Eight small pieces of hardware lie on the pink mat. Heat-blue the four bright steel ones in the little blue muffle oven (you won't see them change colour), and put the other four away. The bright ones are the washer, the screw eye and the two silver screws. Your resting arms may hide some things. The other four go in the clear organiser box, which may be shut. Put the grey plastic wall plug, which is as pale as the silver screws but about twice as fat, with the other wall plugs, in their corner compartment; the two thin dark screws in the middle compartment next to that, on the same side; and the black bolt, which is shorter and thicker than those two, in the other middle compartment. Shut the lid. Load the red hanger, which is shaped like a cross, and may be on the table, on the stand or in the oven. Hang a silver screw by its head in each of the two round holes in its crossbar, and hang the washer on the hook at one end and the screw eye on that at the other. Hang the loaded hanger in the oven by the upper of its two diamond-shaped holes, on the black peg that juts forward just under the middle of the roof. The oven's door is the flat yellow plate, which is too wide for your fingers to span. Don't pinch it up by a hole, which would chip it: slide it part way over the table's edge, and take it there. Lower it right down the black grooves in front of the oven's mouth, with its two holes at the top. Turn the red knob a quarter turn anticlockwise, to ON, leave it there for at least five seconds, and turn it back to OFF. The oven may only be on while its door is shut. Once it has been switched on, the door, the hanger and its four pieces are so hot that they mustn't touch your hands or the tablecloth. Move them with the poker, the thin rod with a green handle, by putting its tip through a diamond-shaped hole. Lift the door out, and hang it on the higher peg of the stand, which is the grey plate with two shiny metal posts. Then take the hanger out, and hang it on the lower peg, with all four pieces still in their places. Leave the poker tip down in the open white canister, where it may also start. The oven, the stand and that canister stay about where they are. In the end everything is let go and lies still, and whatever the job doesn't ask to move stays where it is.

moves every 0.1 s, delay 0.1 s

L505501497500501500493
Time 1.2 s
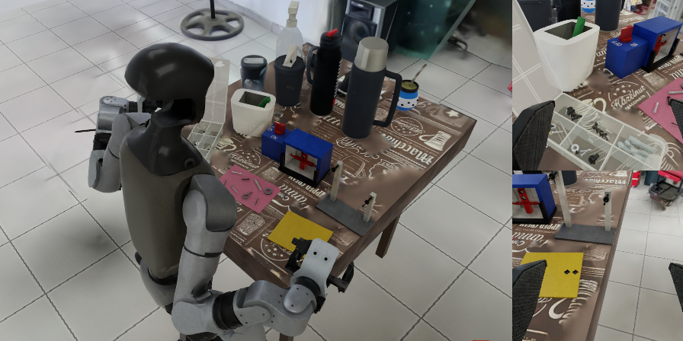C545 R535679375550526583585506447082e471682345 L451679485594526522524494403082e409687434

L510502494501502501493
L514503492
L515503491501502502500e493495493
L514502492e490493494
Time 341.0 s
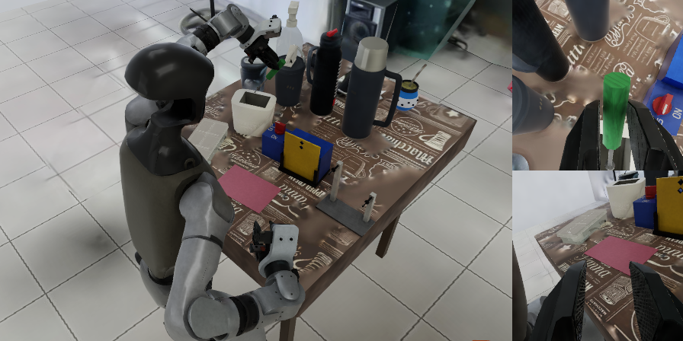C545 R501680394480505598595526518027e475656329 L516659508569572494483508402016e456635475

L499502501
R503498505500501502500 L499502497502500499490
R507497510501502505500 L500501493505502497490
R509495514503502507500 L502501487506503495490
R506497510503501506500 L505500487504504496490
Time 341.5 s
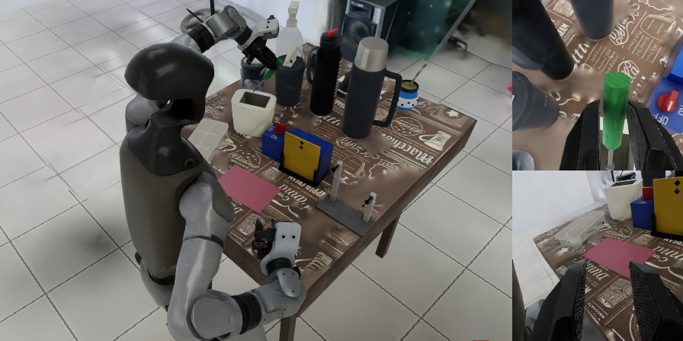C545 R503680396481504598594529517027e477657329 L515660508571571497483513402016e452636477

R505497510503501506500 L505500488503503496490
R506497511502502507500 L504500490504503495490
R508496514503502508500 L502500489505502494490
R508496514503502508500 L503498487506503494490
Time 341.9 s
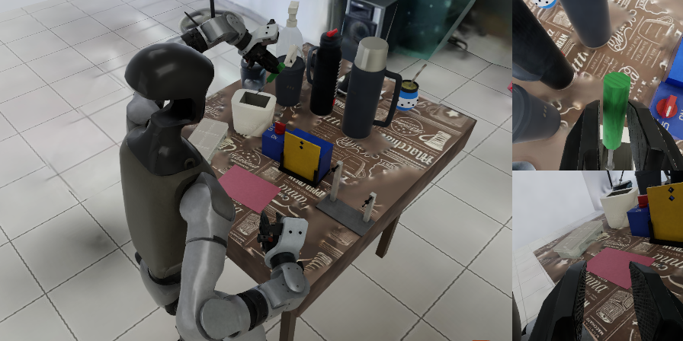C545 R506679400483499599592535516027e480659330 L516660505574567499481520404016e446637479

R508496515503502508500 L504498486506503494490
R505498510502502506500 L503498490503502496490
R504497510502501506500 L503498491503502495490
R506496512503502506500 L502497492505502494490
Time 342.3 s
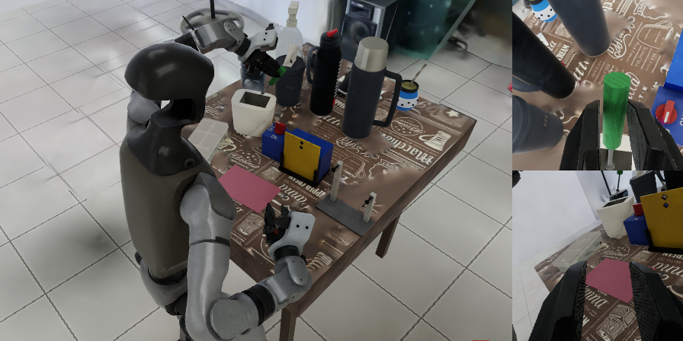C545 R508678404486495599590542514027e483661331 L516660501578563501479527406016e442639479

R508495514503502507500 L502498490506503493490
R508496515503502508500 L503496488506503493490
R507496515503502508500 L503496488506503493490
R505497510502501506500 L502496492504502495490
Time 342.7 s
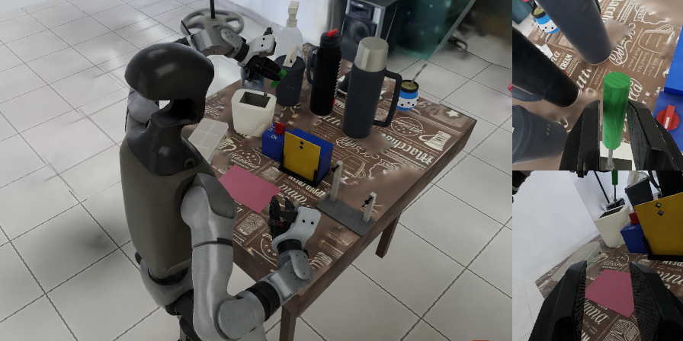C545 R511676409490491599587548513027e486664332 L517661498581558503479534409016e438641479

R505497510502501506500 L502497492504502495490
R506496512503501507500 L502497492505502494490
R508496515504502507500 L502498490506503493490
R509497514503502508500 L503496490507503492490
